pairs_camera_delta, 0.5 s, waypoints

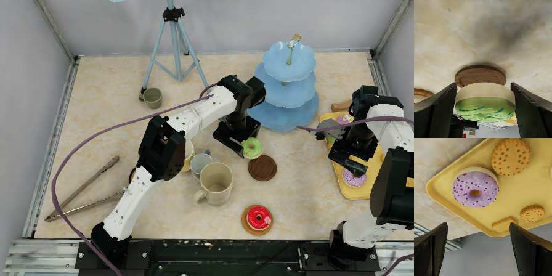R 438 72 961, 9 50 86, 51 -76 39, 73. L 124 29 1041, 12 54 83, 62 -70 36, 64. Camera 979, -4 -49 -87

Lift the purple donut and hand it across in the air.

R: position x=-4 y=+9 z=+18 rotation rx=+0.0 ry=+0.1 rz=+5.1 grip=-1 | L: position x=-4 y=+2 z=-1 rotation rx=-0.6 ry=-0.5 rz=+0.3 grip=-3
